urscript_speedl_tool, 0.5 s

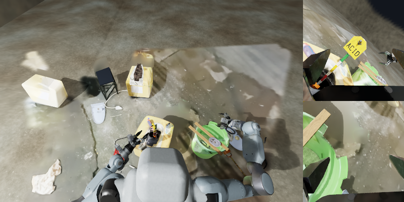R 583 1056 620, -35 68 65, 28 -58 76, 100. L -54 973 463, 66 -2 76, 55 -67 -50, 101. Camera 1475, 0 79 62, 100 1 0

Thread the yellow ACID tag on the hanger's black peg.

speedl(in_tool([-0.120, 0.066, -0.023, 0.22, -0.34, -0.05]), a=5) # right
rq_move(0) # right
speedl(in_tool([0.000, 0.000, 0.000, 0.00, 0.00, 0.00]), a=5) # left
rq_move(0) # left
